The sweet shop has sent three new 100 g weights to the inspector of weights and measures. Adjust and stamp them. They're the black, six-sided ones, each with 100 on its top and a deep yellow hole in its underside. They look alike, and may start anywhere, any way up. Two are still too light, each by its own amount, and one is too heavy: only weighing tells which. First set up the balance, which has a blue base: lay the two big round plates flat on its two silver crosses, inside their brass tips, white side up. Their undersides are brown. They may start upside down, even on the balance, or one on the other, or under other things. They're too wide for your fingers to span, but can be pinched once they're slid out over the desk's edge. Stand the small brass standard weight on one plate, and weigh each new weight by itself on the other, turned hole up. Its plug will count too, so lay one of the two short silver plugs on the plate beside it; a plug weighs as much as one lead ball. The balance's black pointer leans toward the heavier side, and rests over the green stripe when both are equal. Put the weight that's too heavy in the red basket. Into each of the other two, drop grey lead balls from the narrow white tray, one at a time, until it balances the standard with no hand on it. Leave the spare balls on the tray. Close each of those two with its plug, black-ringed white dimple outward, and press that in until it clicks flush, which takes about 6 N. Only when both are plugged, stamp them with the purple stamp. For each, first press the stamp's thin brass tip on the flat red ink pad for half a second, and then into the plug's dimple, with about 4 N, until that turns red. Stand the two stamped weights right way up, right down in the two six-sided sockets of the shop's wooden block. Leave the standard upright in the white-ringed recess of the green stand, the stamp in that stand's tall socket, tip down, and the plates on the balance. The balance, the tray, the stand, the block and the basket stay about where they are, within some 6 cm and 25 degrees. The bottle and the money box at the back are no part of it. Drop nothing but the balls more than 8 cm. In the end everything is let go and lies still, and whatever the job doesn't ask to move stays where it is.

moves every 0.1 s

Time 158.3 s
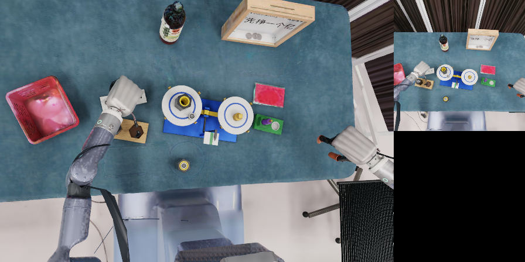C575 R657683248482597481428500569048e668586206 L497717286500600500559500581013e474646184

L500500500500500500491
L500500500500500500492
L500500500500500500492
L500490500
L500480500
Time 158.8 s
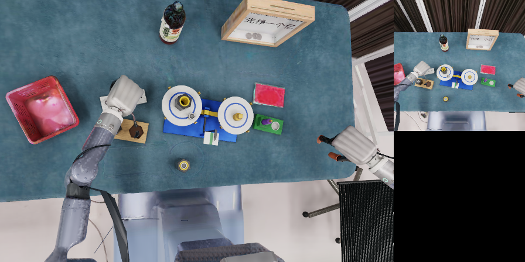C575 R657683248482597481428500569048e668586206 L498714286502600499559500581013e472645184

L498486501
L497497500
hold
hold
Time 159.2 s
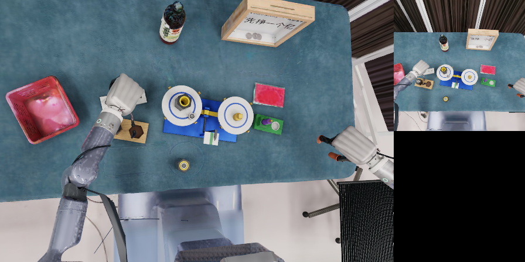C575 R657683248482597481428500569048e668586206 L497712286500600500559500581013e469641184

hold
L506492499500502500492
L512484498500504500492
L521474498501507501492
L527467496501508501492
